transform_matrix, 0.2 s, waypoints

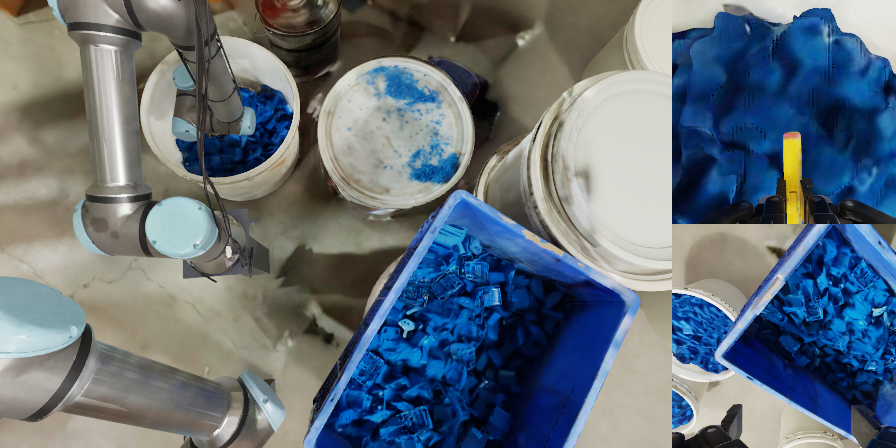R 374 -277 930, 49 1 -87, -3 100 0, 87. L -69 686 202, 0 0 -100, -26 97 -1, 14. Camera 283 71 1434, 2 19 -98, 100 -8 0
right matrix: -0.872 -0.032 0.489 0.374 -0.029 0.999 0.014 -0.277 -0.489 -0.002 -0.872 0.930; gripper: 0.087
left matrix: -0.967 -0.255 0.002 -0.069 -0.255 0.967 -0.005 0.686 -0.001 -0.005 -1.000 0.202; gripper: 0.014

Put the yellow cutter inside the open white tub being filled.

left matrix: -0.967 -0.256 0.001 -0.069 -0.256 0.967 -0.004 0.686 0.000 -0.004 -1.000 0.182; gripper: 0.000
